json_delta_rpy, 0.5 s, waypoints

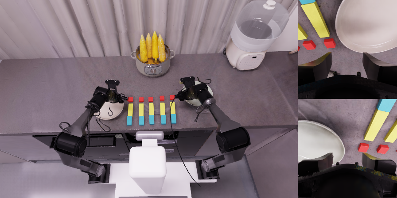R 368 -212 107, 46 6 -88, -14 99 -1, 60. L 370 192 107, 47 -8 -88, 17 99 0, 59. Camera -180 -1 913, 56 1 -83, -3 -100 -3

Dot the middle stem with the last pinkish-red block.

{"done": true}
